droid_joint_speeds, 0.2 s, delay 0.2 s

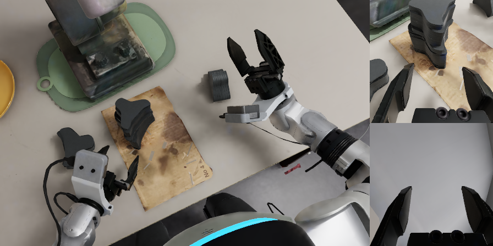R joints -7 -53 27 0 -31 -14 -53, 323 -187 218, 74 28 61, -49 -40 78, 60. L joints 10 52 -15 -36 -40 29 -7, 258 86 60, 67 -59 -44, -66 -75 0, 59. Camera 75 24 681, 30 -12 -95, -38 -92 0

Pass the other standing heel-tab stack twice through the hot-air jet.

[0.25, -0.05, -0.20, -0.75, 1.60, 0.64, 0.63, 0.27, -0.20, 0.22, 0.20, 0.31, -0.14, -0.25, -0.71, 0.26]
